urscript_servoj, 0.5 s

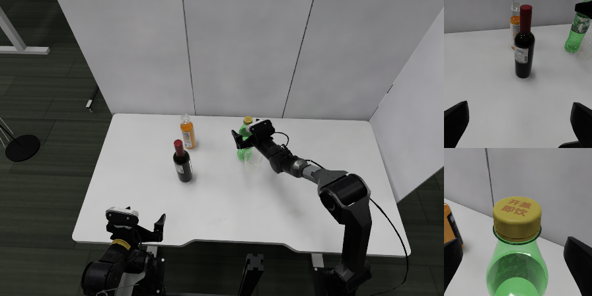R joints 33 116 -70 1 -23 -2, 483 -4 194, 81 52 -28, 54 -84 -1, 98. L joints -2 -1 -27 -6 62 6, 109 279 249, 85 -13 -52, -15 -99 1, 99. Camera -179 37 1024, 56 4 -82, 6 -100 -1
servoj([0.5840, 2.0286, -1.2195, 0.0119, -0.4064, -0.0430]) # right
rq_move(3) # right
servoj([-0.0359, -0.0119, -0.4734, -0.1124, 1.0860, 0.1005]) # left
rq_move(0) # left

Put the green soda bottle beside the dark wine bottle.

servoj([0.5830, 2.0507, -1.1857, -0.0057, -0.3915, -0.0355]) # right
rq_move(0) # right
